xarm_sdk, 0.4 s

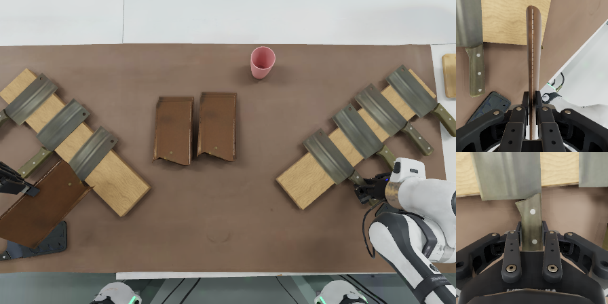R 423 -443 35, 11 8 -99, 54 -84 -1, 31. L 419 494 221, -47 -40 -79, -41 -69 59, 11. Camera 436 -8 860, 12 0 -99, -1 -100 0
right.set_servo_cartesian([422.8, -443.0, 34.7, -179.7, -7.6, 32.7])
right.set_gripper_position(305)
left.set_servo_cartesian([418.9, 494.3, 220.8, 143.1, 9.2, -37.7])
left.set_gripper_position(103)

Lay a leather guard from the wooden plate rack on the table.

right.set_servo_cartesian([423.0, -443.0, 35.0, -179.7, -7.7, 32.6])
right.set_gripper_position(0)
left.set_servo_cartesian([392.4, 438.1, 217.6, 141.6, 7.0, -47.5])
left.set_gripper_position(1)
